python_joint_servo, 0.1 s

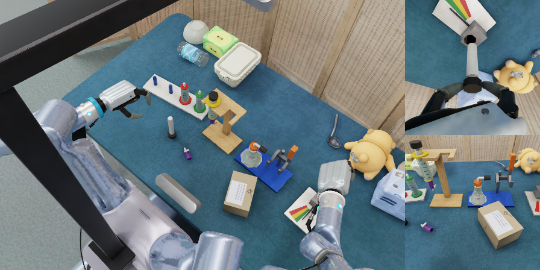R joints 32 -60 24 -102 -62 37 -64, 466 -304 179, 34 -35 -87, 76 64 4, 29, tips 3 73 131, 5 126 139, -7 87 84, -25 86 81, -44 91 80. L joints 41 -90 -56 -107 -32 -36 151, 275 298 189, 36 -58 -74, 92 10 37, 36, tips -1 65 136, 1 124 144, 11 83 87, 29 84 82, 48 90 80. Camera -112 -302 1196, 38 34 -86, 67 -74 0
right.servo_j([0.555, -1.047, 0.427, -1.776, -1.081, 0.643, -1.121])
right.gripper.move(0.029)
right.move_thumb(0.003, 0.073, 0.131)
right.move_index(0.005, 0.126, 0.139)
right.move_middle(-0.007, 0.087, 0.084)
right.move_ring(-0.025, 0.086, 0.081)
right.move_little(-0.044, 0.091, 0.080)
left.servo_j([0.717, -1.580, -0.973, -1.874, -0.557, -0.624, 2.635])
left.gripper.move(0.036)
left.move_thumb(-0.001, 0.065, 0.136)
left.move_index(0.001, 0.124, 0.144)
left.move_middle(0.011, 0.083, 0.087)
left.move_ring(0.029, 0.084, 0.082)
left.move_little(0.048, 0.090, 0.080)

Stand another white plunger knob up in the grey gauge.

right.servo_j([0.581, -1.087, 0.398, -1.738, -1.058, 0.637, -1.165])
right.gripper.move(0.000)
right.move_index(0.005, 0.125, 0.138)
left.servo_j([0.796, -1.637, -1.047, -1.909, -0.511, -0.569, 2.668])
left.gripper.move(0.043)
